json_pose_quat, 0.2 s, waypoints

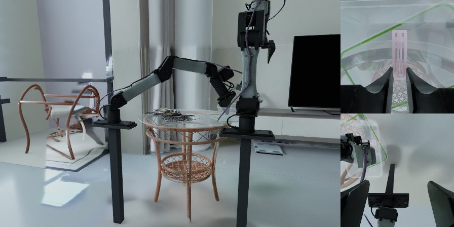R 271 -353 305, 47 -1 -88, 0 -100 2, 87. L 293 -217 39, 4 -57 -82, -100 -2 -4, 18. Camera -959 -281 252, 94 29 -18, 30 -95 0
{"right": {"position": [0.271, -0.353, 0.305], "rotation": [0.008, 0.970, 0.001, 0.242], "gripper": 0.087}, "left": {"position": [0.293, -0.217, 0.039], "rotation": [0.195, 0.679, -0.671, 0.224], "gripper": 0.018}}

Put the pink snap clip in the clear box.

{"left": {"position": [0.294, -0.217, 0.042], "rotation": [0.196, 0.678, -0.671, 0.228], "gripper": 0.008}}
